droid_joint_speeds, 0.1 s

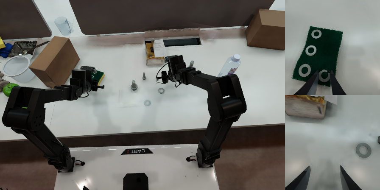R joints 16 101 61 -11 6 6, 433 -196 53, 59 8 -80, 14 -99 0, 48. L joints -10 97 45 9 0 1, 416 227 34, 68 -13 -72, -19 -98 0, 19. Camera -130 -44 832, 50 0 -87, -3 -100 -2

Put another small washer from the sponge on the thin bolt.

[-0.28, 0.12, 0.02, 0.17, 0.04, 0.03, 0.44, -0.03, -0.09, 0.06, -0.15, -0.02, -0.03, 1.00]
